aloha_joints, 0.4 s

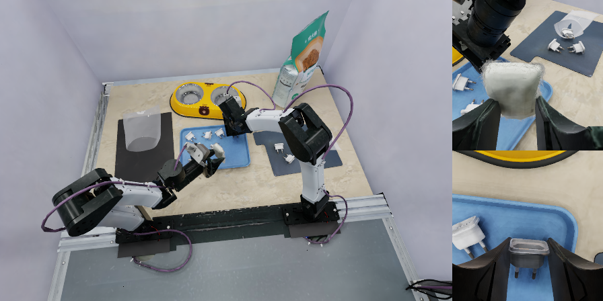R joints 37 113 71 -13 18 23, 390 -69 24, 61 6 -79, 13 -99 2, 38. L joints -55 77 11 65 -2 0, 212 15 140, 60 -80 -2, -80 -60 0, 34. Camera -190 12 889, 49 -3 -87, -10 -99 -2
[-0.956, 1.337, 0.193, 1.137, -0.028, 0.005, 0.40, 0.646, 1.979, 1.234, -0.226, 0.316, 0.400, 0.45]

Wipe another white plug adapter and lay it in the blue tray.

[-0.956, 1.337, 0.193, 1.137, -0.028, 0.005, 0.00, 0.646, 1.979, 1.230, -0.224, 0.317, 0.399, 0.64]
